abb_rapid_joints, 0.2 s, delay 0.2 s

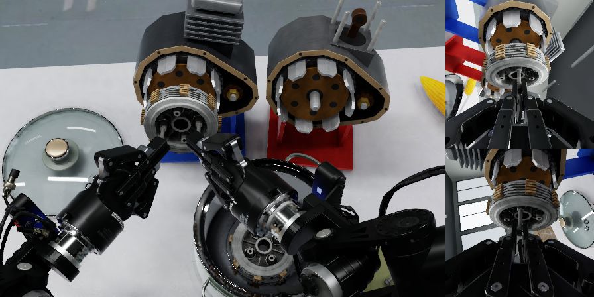R joints 88 -6 -18 98 43 -35 40, 434 113 270, 72 65 -23, -28 -3 -96, 10. L joints -54 55 9 -107 -7 1 -43, 429 166 262, 83 -55 -6, 25 27 93, 9. Camera 96 67 902, 46 1 -89, 3 -100 0
T_ROB_R: MoveAbsJ [87.8,-6.2,-17.7,97.7,42.6,-34.5,40.1], vmax, fine, tool0;
T_ROB_R: g_MoveTo 10.1;
T_ROB_L: MoveAbsJ [-54.1,54.6,9.0,-106.8,-6.6,1.1,-43.3], vmax, fine, tool0;
T_ROB_L: g_MoveTo 8.8;

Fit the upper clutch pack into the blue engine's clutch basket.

T_ROB_R: MoveAbsJ [87.6,-6.9,-15.9,92.6,37.7,-30.9,31.0], vmax, fine, tool0;
T_ROB_R: g_MoveTo 0.0;
T_ROB_L: MoveAbsJ [-48.2,52.4,-0.2,-103.2,-6.6,0.2,-37.8], vmax, fine, tool0;
T_ROB_L: g_MoveTo 0.0;
